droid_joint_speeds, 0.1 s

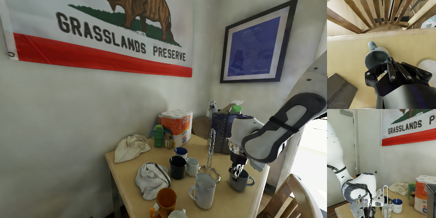R joints 0 17 -10 -141 -3 157 -4, 471 -87 73, -2 -6 -100, 6 100 -6, 6. Camera 344 507 544, 77 -60 -21, -61 -79 1

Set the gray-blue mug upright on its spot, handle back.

[-0.15, -0.07, -0.17, 0.10, 0.02, -0.15, -0.05, 1.00]
